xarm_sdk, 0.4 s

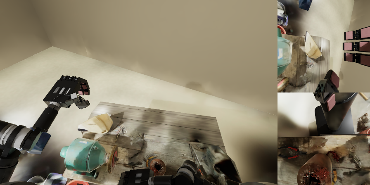R 206 -26 91, -71 32 -62, 69 23 -68, 117, tips -37 84 168, 69 209 226, 66 235 199, 65 256 169. L 603 297 440, 43 -84 -33, -82 -51 25, 65, tips -26 -97 159, -18 -165 176, -26 -185 150, -24 -204 122. Base. Camera 109 1 985, 71 0 -71, 0 -100 0
right.set_servo_cartesian([206.3, -26.5, 91.2, -132.3, -22.6, 85.1])
right.set_gripper_position(850)
right.move_thumb(-36.9, 84.0, 168.0)
right.move_index(68.9, 209.3, 225.9)
right.move_middle(66.1, 235.1, 199.5)
right.move_ring(65.2, 256.3, 169.0)
left.set_servo_cartesian([602.8, 297.4, 439.7, 142.6, -65.8, -23.1])
left.set_gripper_position(452)
left.move_thumb(-25.7, -96.7, 159.0)
left.move_index(-18.0, -164.9, 175.7)
left.move_middle(-26.0, -185.3, 150.1)
left.move_ring(-24.4, -204.1, 122.0)
base.move(0.0, 0.0, 0.0)

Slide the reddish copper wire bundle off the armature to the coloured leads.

right.set_servo_cartesian([208.6, -26.5, 79.3, -132.3, -22.7, 85.2])
right.move_thumb(-36.7, 84.1, 168.0)
right.move_index(68.4, 209.2, 225.8)
right.move_middle(65.9, 235.0, 199.4)
right.move_ring(67.1, 255.2, 167.9)
left.set_servo_cartesian([602.8, 297.4, 439.7, 142.7, -65.8, -23.2])
left.set_gripper_position(447)
left.move_thumb(-25.9, -96.7, 158.9)
left.move_index(-18.2, -164.7, 175.6)
left.move_middle(-26.2, -185.2, 150.0)
left.move_ring(-24.5, -203.9, 121.9)
base.move(0.0, 0.0, 0.1)
